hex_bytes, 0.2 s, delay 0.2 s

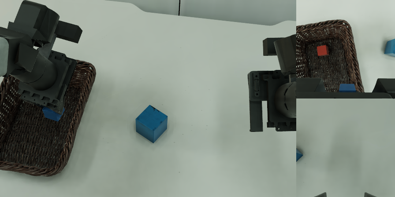R 231 694 469, -3 82 57, 100 1 4, 74. L -188 730 536, 17 90 41, 93 -1 -36, 26. Camera 860, 0 79 61, 100 0 0

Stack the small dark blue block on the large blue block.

80080080080080080000E89C93A85E7B380988EFFF
